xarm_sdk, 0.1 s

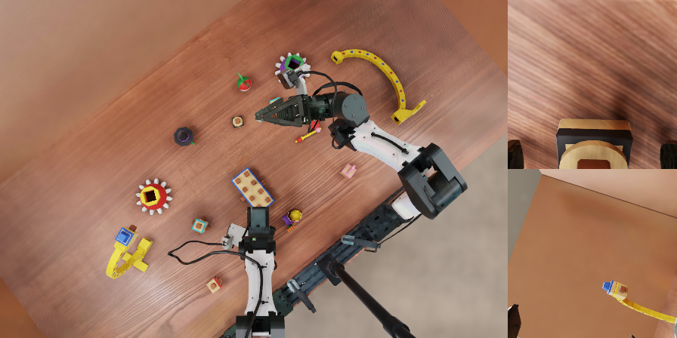R 402 -82 328, 44 88 19, 30 6 -95, 84. L 171 115 15, -1 0 -100, 55 -84 -1, 65. Camera 253 65 1273, 7 -6 -100, -61 -79 0
right.set_servo_cartesian([402.4, -81.5, 328.1, -78.7, -13.6, -29.3])
right.set_gripper_position(787)
left.set_servo_cartesian([171.3, 115.5, 15.3, -179.5, 0.4, 33.3])
left.set_gripper_position(612)

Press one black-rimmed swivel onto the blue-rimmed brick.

right.set_servo_cartesian([402.4, -81.5, 328.4, -78.7, -13.6, -29.3])
right.set_gripper_position(776)
left.set_servo_cartesian([171.6, 115.8, 14.9, -179.1, 0.1, 33.2])
left.set_gripper_position(606)
